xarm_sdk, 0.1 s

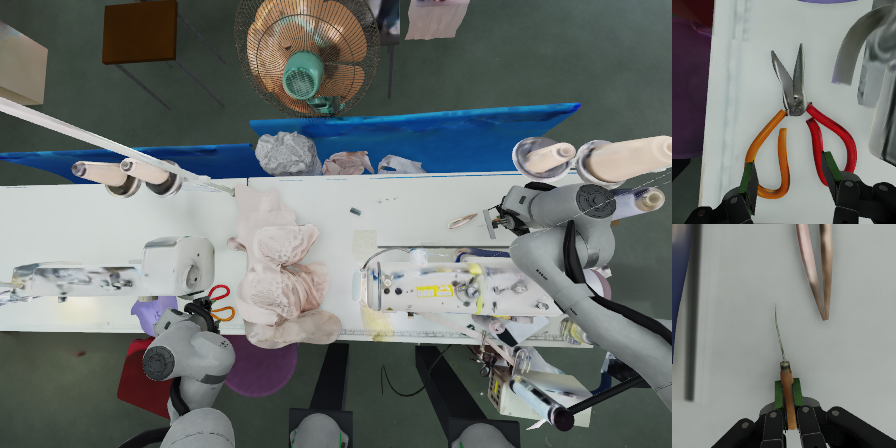R 696 -329 13, -1 0 -100, 94 33 -1, 10. L 390 596 40, 5 20 -98, 95 28 10, 63. Camera 625 113 912, 6 9 -99, 0 -100 -9
right.set_servo_cartesian([696.5, -328.7, 13.0, -179.4, -0.1, 109.2])
right.set_gripper_position(96)
left.set_servo_cartesian([390.4, 596.3, 40.1, 174.0, -10.0, 107.5])
left.set_gripper_position(611)

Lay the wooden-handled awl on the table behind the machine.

right.set_servo_cartesian([696.3, -328.6, 15.5, -179.3, -0.2, 109.2])
right.set_gripper_position(0)
left.set_servo_cartesian([390.4, 596.2, 40.1, 174.1, -10.0, 107.5])
left.set_gripper_position(615)
